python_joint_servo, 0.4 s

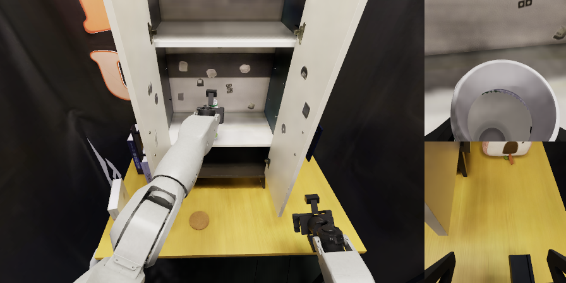R joints 5 -10 -1 96 1 -41 -1, 599 -315 233, 77 -13 -63, -1 -98 19, 89. L joints 54 0 -25 -40 25 30 -11, 962 55 465, 87 -10 -49, -11 -99 1, 63. Torso joints -65. Base. Camera 154 58 975, 77 0 -64, 0 -100 0
right.servo_j([0.090, -0.169, -0.017, 1.680, 0.013, -0.713, -0.011])
right.gripper.move(0.089)
left.servo_j([0.941, -0.006, -0.433, -0.701, 0.439, 0.521, -0.192])
left.gripper.move(0.063)
torso.move(-0.065)
base.move(0.000, 0.000, 0.000)

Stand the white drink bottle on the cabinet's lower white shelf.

left.servo_j([0.945, -0.006, -0.434, -0.687, 0.438, 0.511, -0.189])
left.gripper.move(0.053)
base.move(0.000, 0.000, 0.001)
